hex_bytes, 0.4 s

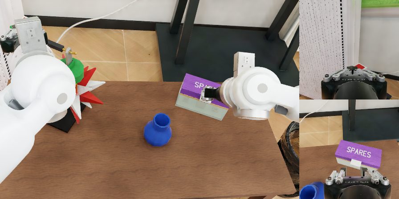R 293 706 576, 0 82 57, 100 -1 0, 36. L -225 524 580, -42 34 84, 90 0 44, 0. Camera 1130, 13 79 60, 99 -16 0

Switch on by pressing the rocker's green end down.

800800800800800800A517BC8058457FD7FB7F9FFF
